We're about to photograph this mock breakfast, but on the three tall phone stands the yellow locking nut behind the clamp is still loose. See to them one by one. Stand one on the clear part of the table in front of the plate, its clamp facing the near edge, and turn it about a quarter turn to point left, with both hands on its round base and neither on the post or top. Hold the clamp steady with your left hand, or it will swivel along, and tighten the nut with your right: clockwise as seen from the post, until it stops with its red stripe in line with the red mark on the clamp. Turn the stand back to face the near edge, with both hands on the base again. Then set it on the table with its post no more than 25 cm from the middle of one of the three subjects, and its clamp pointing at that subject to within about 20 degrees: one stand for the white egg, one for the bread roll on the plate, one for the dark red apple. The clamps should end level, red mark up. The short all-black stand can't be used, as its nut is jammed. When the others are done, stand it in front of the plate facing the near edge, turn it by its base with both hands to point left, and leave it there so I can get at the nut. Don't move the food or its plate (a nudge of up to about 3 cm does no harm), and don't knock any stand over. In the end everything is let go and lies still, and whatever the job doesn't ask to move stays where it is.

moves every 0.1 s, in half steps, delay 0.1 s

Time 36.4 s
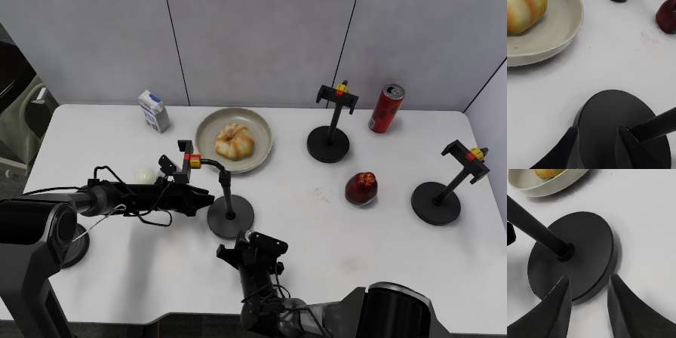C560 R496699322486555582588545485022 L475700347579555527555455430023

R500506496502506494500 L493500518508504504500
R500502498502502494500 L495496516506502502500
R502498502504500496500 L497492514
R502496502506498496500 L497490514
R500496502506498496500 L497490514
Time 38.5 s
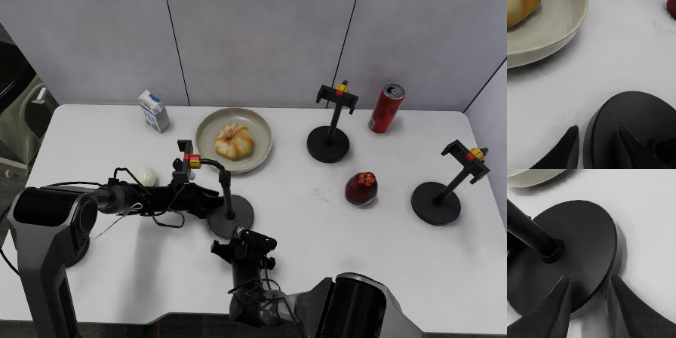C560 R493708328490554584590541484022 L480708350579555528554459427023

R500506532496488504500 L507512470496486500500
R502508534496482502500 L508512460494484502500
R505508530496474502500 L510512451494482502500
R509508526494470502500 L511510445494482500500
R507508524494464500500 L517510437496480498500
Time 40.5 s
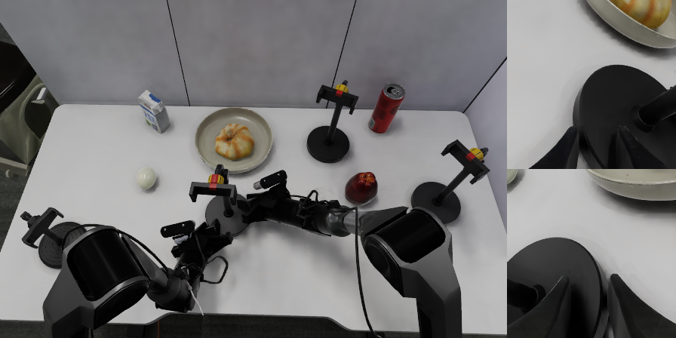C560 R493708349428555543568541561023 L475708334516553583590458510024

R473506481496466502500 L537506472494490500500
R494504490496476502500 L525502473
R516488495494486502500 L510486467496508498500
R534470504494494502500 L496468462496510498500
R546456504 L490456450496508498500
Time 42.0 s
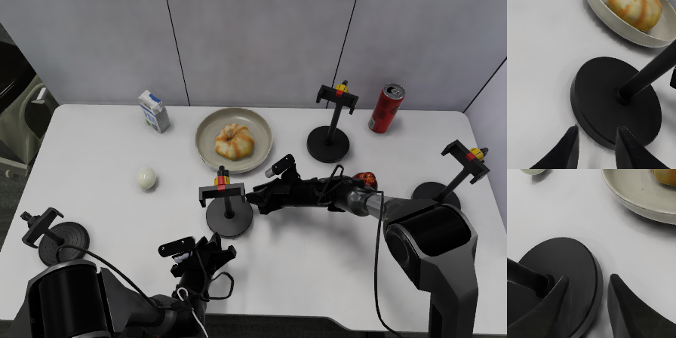C560 R498701349421555527555542573022 L476700322511555583589457516023

hold
hold
hold
R512496499 L506488504507508512514
R522492497 L512474505513516525514
R534488494 L518464509520522533522
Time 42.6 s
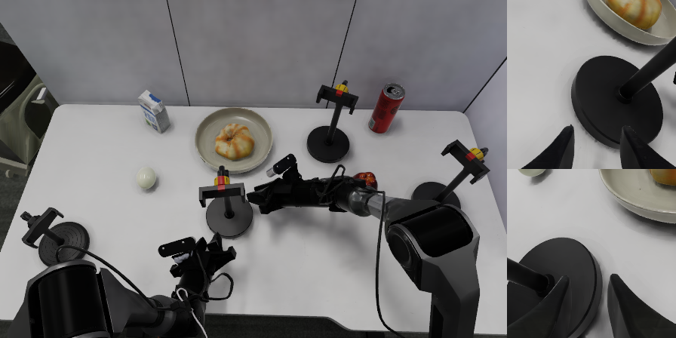C560 R499700349422555528555543572022 L477700322512555583591461513033

R538484490 L523456515524522535516
R543484486 L525452521524520537521
R549482484 L525452525524520537515
R553480481 L528456545524520535507
R555480481 L531458563522520533500
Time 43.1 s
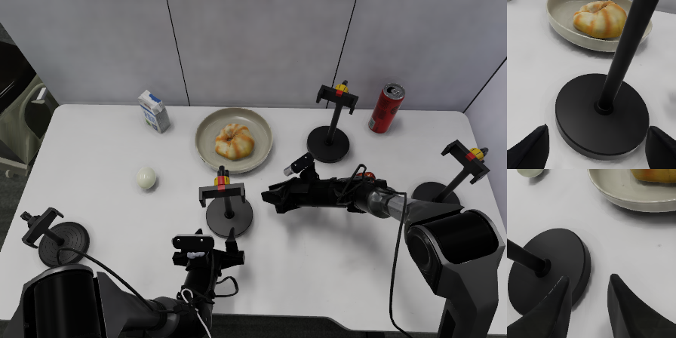C560 R508697348422555529556543571022 L481694324513548587599485494066

R551482482 L528470579517514523500
R547484482502498500500 L524486583513508517500
R541486482 L519502571506506510487
R537488482 L515508559502504506487
R521492489 L510506538500504502460
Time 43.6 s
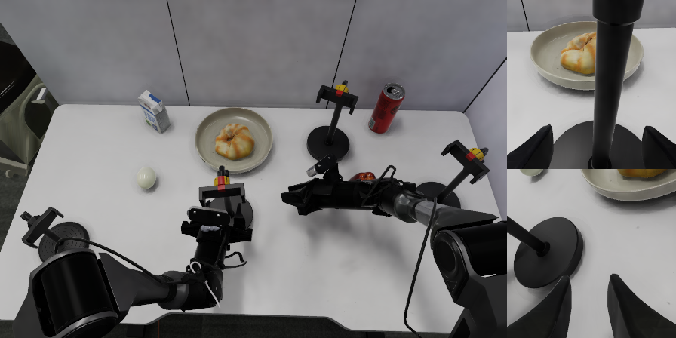C560 R519692345422555530557543570022 L484689338512542590599499487057

R510496492 L509504520500502502460
R502500494 L508502510502502502462
R500502494 L504502508502502502481
R500502496 L502502508502500500485
R500502496 L502502508502500500485
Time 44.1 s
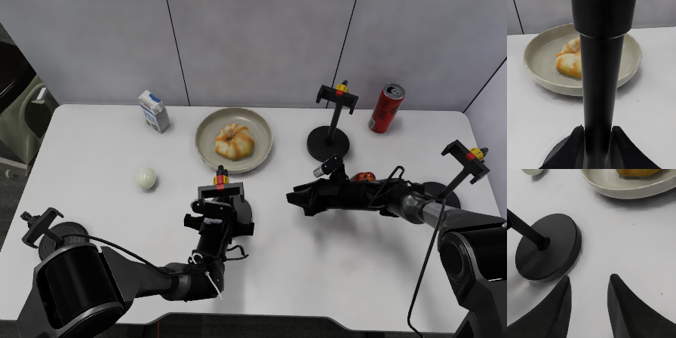C560 R521691345422554530557543570022 L485690341513542590599500485016

R498502496 L504502506502500500485
R504494506506502498504 L502476504
R509486516510508496500 L498450502
R511484523512512495507 L486428509500496500490
R515484529514514495506 L473404519504492498490
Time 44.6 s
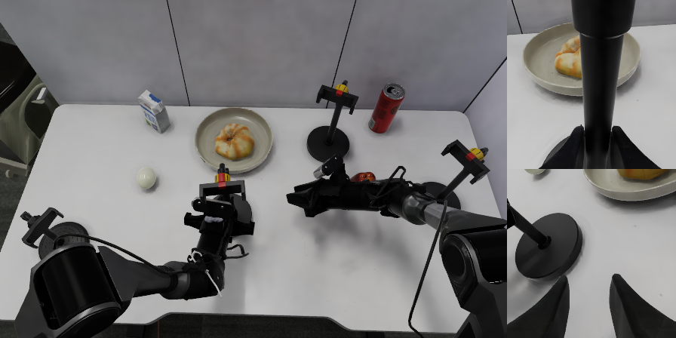C560 R522690345422554531557540572026 L485689341513545588599501485016

R513486527512514495500 L469388529510488496490
R515486527512514495506 L456382546516484493490
R517486527510514496505 L447386555516480493490
R517486525510514496500 L437394557516478493490
R515492521508512496500 L452410542514484493490
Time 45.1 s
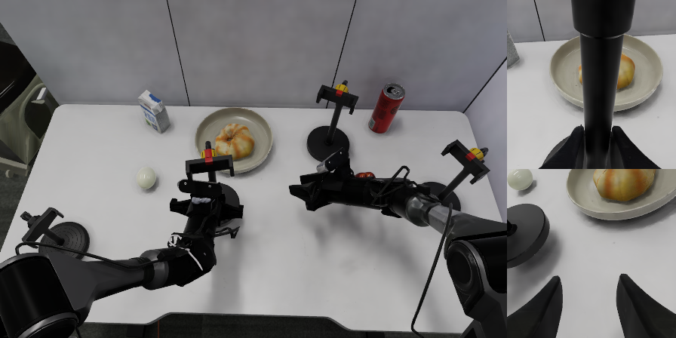C560 R524687349426553541562533571035 L477679346506548587600503492016

R517492521508512496505 L450416542516484493490
R521492525508514496505 L446418547514482493490
R523490527508514496500 L436414553514480493490
R521492523506512496500 L448418545516484493490
R521492523508512496506 L444420545516484495490
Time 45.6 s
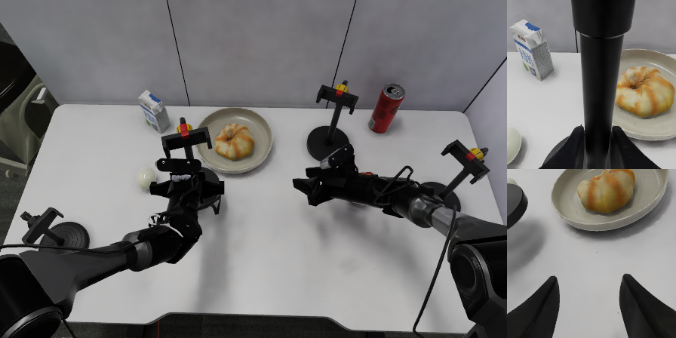C560 R527685353429552548567527569039 L466674354496549587600503503016

R525490527508514496506 L440422547516482495490
R528490531510514496500 L434420553516480495490
R523492525508512498500 L448422543516484495490
R525492525508512498505 L444428543516484495490
R527492527508514496505 L438432545514484495490
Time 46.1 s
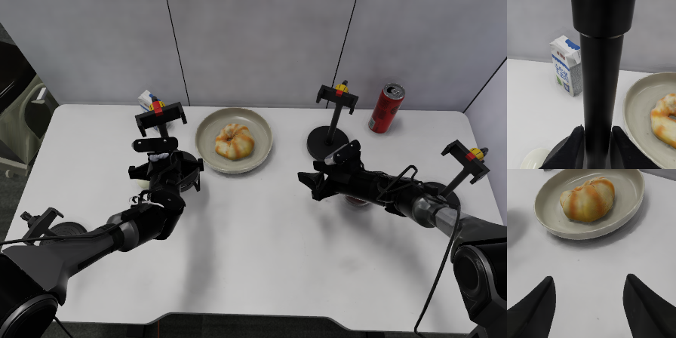C560 R530683356433551554571522567045 L453669362486548587599503515016

R531492529508516496500 L430434551514482495490
R525494525506514496500 L444438541514484497490
R527494525506512496506 L442440541514484499490
R529494527508514496506 L438444545514484499490
R533492530510514496500 L430442551514482497490
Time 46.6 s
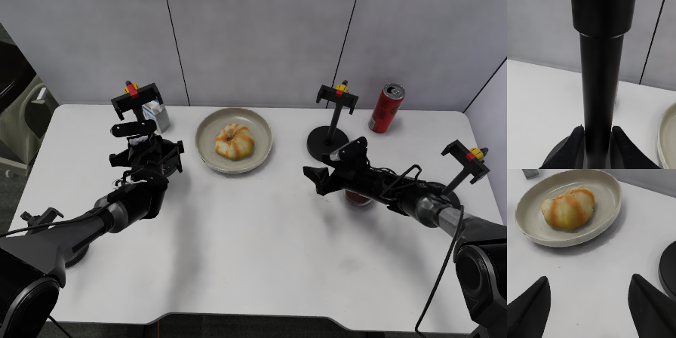C560 R534682360438549561576518563052 L441668370476548585597502526016

R527492527508512498500 L444442541514486499490
R529494527506512498505 L442442539514486499490
R531496531506514496505 L438446543514486499490
R536496534508516496500 L430448549514484499490
R529498531506514496500 L444446539516486499490
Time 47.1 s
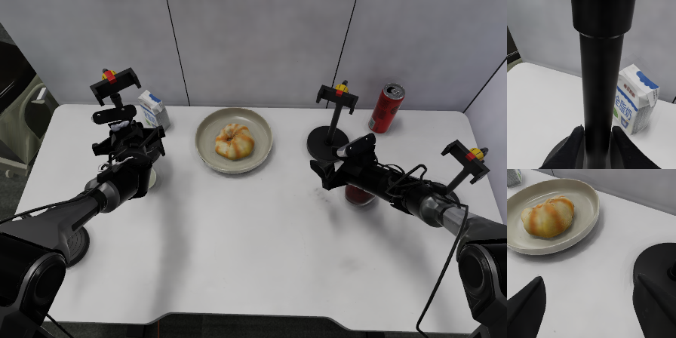C560 R540681364443547567580513559058 L428668378468548582593502536016

R529500531506514496506 L442448539516486499490
R532502533506514496506 L436452541516486499490
R536504536506514496500 L430454549516484501490
R529504531504512498500 L444448539516488501490
R529506531504512498505 L444450539516488503490
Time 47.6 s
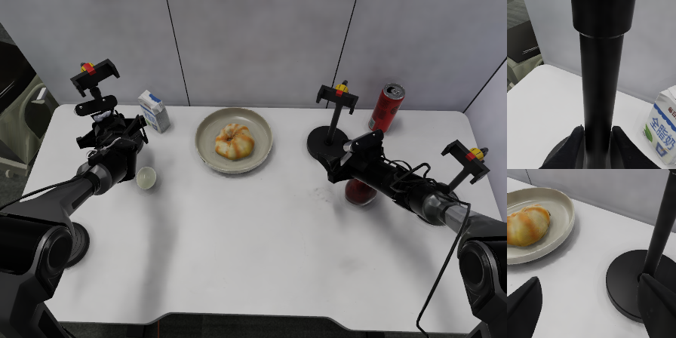C560 R545680369449545573584508554063 L415672385459549577589502546016

R532506533504514498505 L440454541516486503490
R536508536504516496500 L432458547516486503490
R529506531504512498500 L448452539516490503490
R527508529504512498500 L446456535516488503490
R527508527502512498500 L448456535518488503490
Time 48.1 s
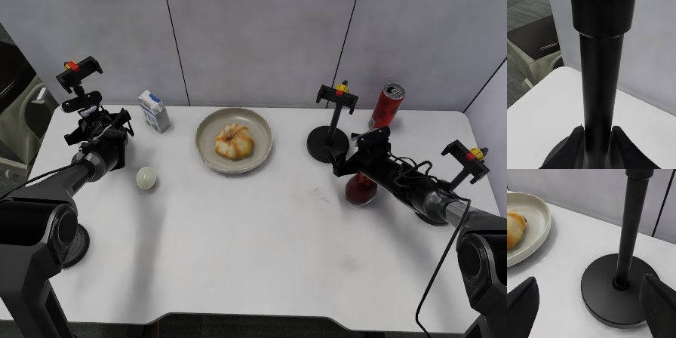C560 R550681373455543578587504548067 L402678391452549572584503554016

R525508525502510498500 L450458534518490503490
R523508523502510498500 L457454532518492503490
R519508519502508498500 L465444526518492503490
R517506517500508498500 L477442523518494503490
R515506517500508498500 L485440521518496505490
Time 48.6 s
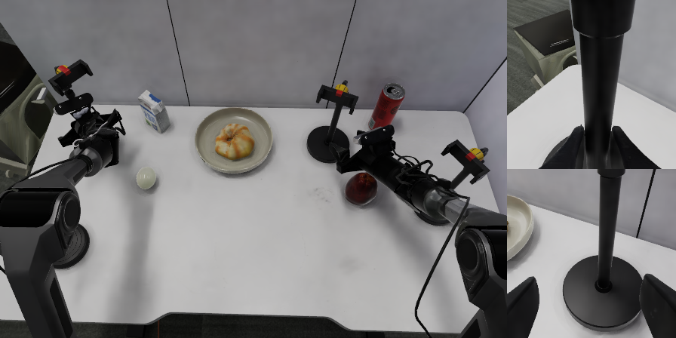C560 R554682376459542581589502545067 L394685394448550569581503559016

R515506517500506500500 L487442519518498505490
R515508515500506500500 L489440519518498505490
R515506513500506500500 L489438519518498505490
R511504514 L489438517518498505490
R511504514500506500500 L487436517518496505490
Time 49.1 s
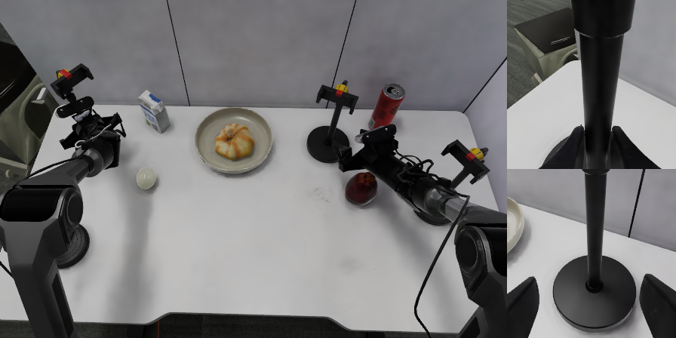C560 R556683377461542582590501543067 L393689395447550569581503559016

R511504514 L487440517518496505490
R509504512 L489438515516496505490
R507504512 L491438512516496505490
R506504510 L490438510514496505490
R506504510 L490438510514496505490
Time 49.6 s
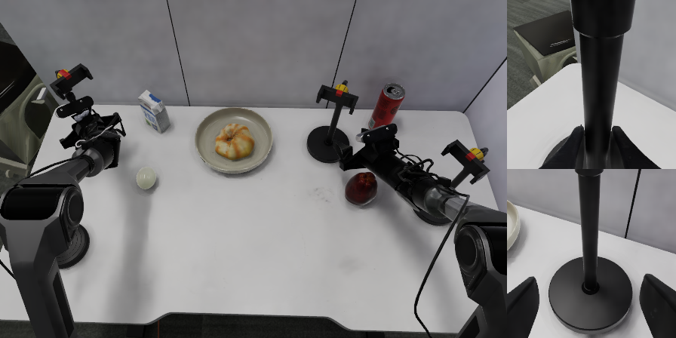C560 R556683378462541583591501542067 L393689396447549570580502559016

R504504508 L490438510514498505490
R504504506 L490438508514498505490
R502502504 L490440508514498505490
L492444508514496503490
L494454506510498504490
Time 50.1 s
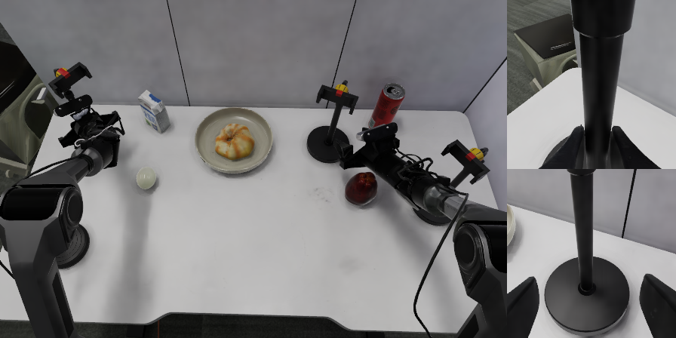C560 R557683379463542583591501540067 L392686397447547571580502560016

L496472502506498502490
L500492500
L502504500
L502506500
L502506500
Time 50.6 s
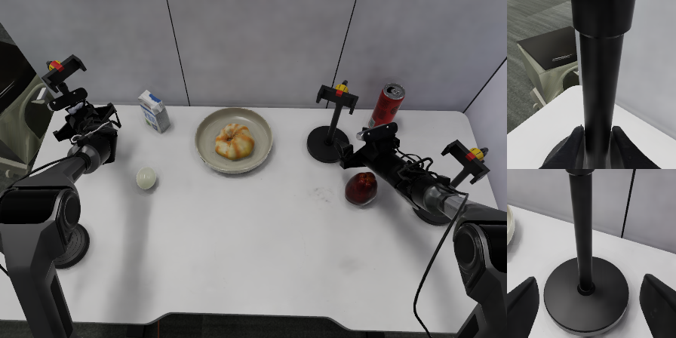C560 R557683379463542583592501540067 L391681397445543572579500561016

L502506500
L502506500
L502506500
L500504500
L500504498
L500504500
L500504500
L500518500
L500532500
L502540500
L500540500
L498534498
L498528496
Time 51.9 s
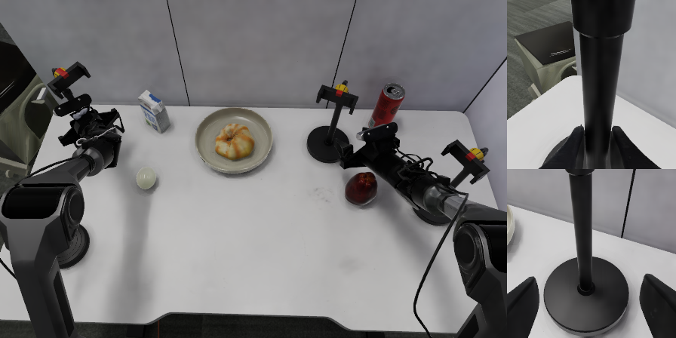C560 R557683379463542583592501540067 L392687398446544572580500560016

L496522496
L496520496
L496516496500500502537
L498516494500500502537
L500518492498500500528
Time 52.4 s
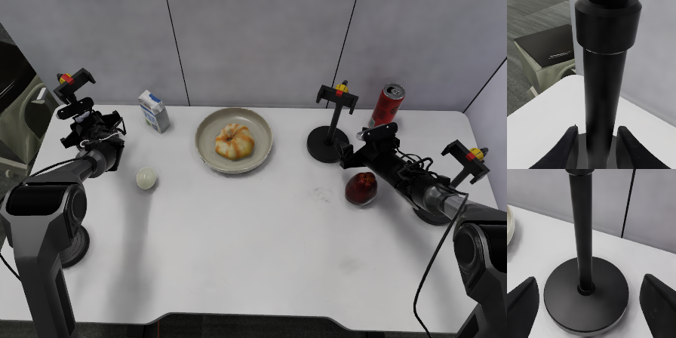C560 R557683379463542583592501540067 L391687399445540573580499560034

L503540488492500496508
L505552488488502495500
L505554488488502493500
L505552488488502493500
R485510523 L506548490490502494500
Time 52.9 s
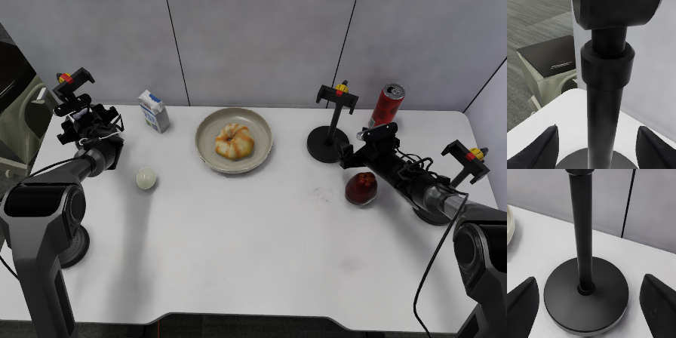C560 R557683379463542583592501540067 L390685399444538574580499561052

R470520545 L504536492492500496500
R463528562 L502518496
R459530566 L502506498
R467526558500500498484
R472522547500500498484
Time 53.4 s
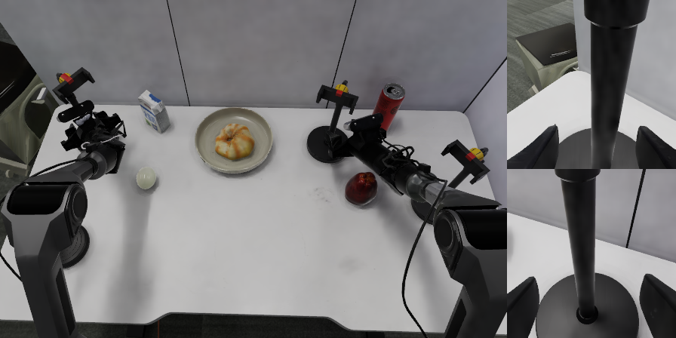C560 R552688390464542583592501540064 L391691398445542572579500561052

R483512527500500500460
R490506510500500500460
R496500502500500500462
R496498500500500500481
R500500500500500500485
